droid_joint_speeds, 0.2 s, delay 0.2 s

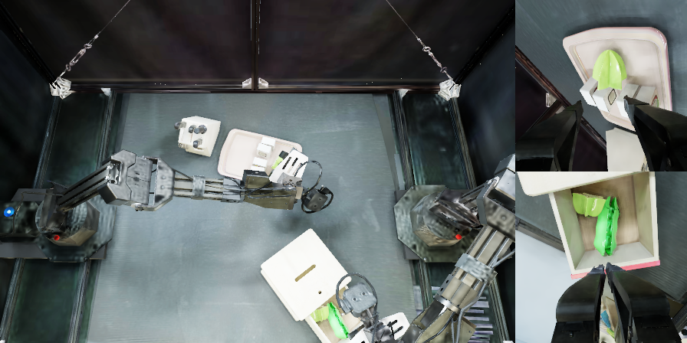R joints 53 5 13 -15 73 122, -271 -209 138, 16 18 -97, 47 -88 -8, 0. L joints 0 44 -28 40 77 19, 147 -65 77, 64 -2 -77, -66 50 -56, 42. Camera -255 1 1016, 37 -1 -93, 0 -100 1

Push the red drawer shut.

[0.26, 0.33, -0.06, -0.06, -0.04, 0.09, 1.00, 0.00, 0.00, 0.00, 0.00, 0.00, 0.00, 0.28]
